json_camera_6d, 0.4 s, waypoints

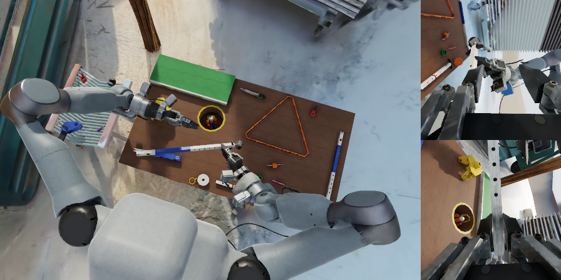R 47 28 1186, -50 -70 51, 9 -63 -77, 14. L -55 -51 1129, 94 35 5, 11 -16 -98, 49. Camera 1541, 0 -24 -97
{"right": {"position": [0.047, 0.028, 1.186], "rotation": [-0.859, 0.347, -0.376, 0.085, -0.628, -0.774], "gripper": 0.014}, "left": {"position": [-0.055, -0.051, 1.129], "rotation": [0.332, -0.925, 0.185, 0.109, -0.157, -0.982], "gripper": 0.049}}

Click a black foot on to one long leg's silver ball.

{"right": {"position": [0.094, 0.029, 1.257], "rotation": [-0.902, 0.057, -0.429, 0.148, -0.890, -0.430], "gripper": 0.000}, "left": {"position": [-0.054, -0.052, 1.129], "rotation": [0.331, -0.925, 0.184, 0.109, -0.156, -0.982], "gripper": 0.050}}
